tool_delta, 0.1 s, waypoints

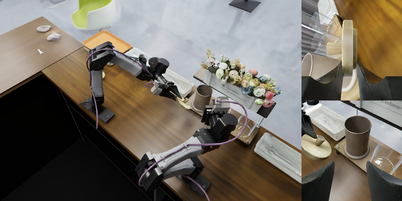R 264 848 634, -1 10 99, 100 3 1, 49. L 139 936 769, 59 24 -77, -63 73 -26, 20. Camera 1092, 0 78 63, 100 1 0

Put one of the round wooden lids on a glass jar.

R507464520521507493500 L498462527518502558480
